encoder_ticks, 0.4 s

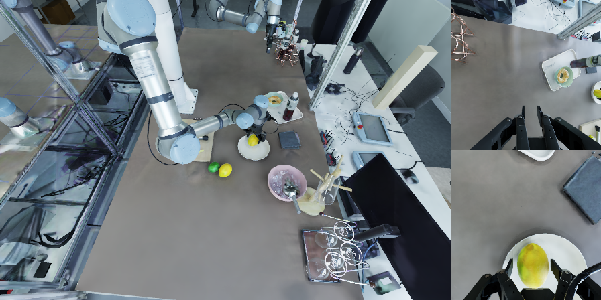R joints 48 -67 85 -75 121 -2, 549 -370 38, 0 -1 -100, 80 -59 0, 82. L joints -65 -125 -85 -101 -143 -45, 646 316 244, -1 -29 -96, -1 -96 29, 30. Camera 411 -1134 1001, -3 57 -82, 100 6 1
2598,1282,3017,1197,3425,2025,82,1310,629,1079,902,419,1533,30

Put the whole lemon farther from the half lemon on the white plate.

2664,1219,3119,1139,3522,2091,84,1310,629,1079,902,419,1533,30
